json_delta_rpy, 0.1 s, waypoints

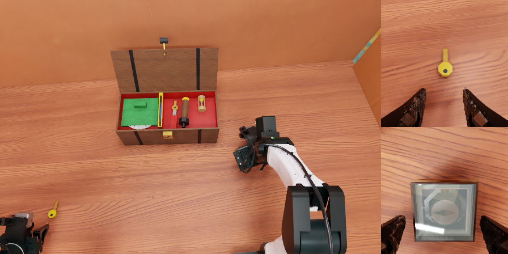R 338 -264 41, 23 7 -97, 27 -96 -1, 84. L 163 442 66, 64 -11 -76, -17 -99 0, 48. Camera 62 -36 909, 43 -3 -90, -9 -100 -1

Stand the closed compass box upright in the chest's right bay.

{"right": {"position": {"x": 8.1, "y": 1.5, "z": 5.7}, "rotation": {"roll": 0.6, "pitch": -2.3, "yaw": 0.0}}, "left": {"position": {"x": 0.4, "y": -1.2, "z": 0.3}, "rotation": {"roll": -0.1, "pitch": 0.0, "yaw": 0.2}}}
